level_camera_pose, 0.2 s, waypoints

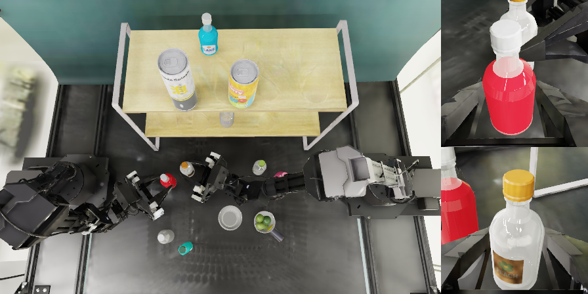R -122 848 170, -91 15 39, 39 -1 92, 36. L -183 844 129, 76 27 60, 62 -2 -78, 38. Camera 894, -2 96 27, 100 2 0
R469712293409515539539499592036 L454711282576527560562498422038

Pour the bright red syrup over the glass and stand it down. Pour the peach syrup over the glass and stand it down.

R470713294410516540540498592000 L454711283574527561563501422000
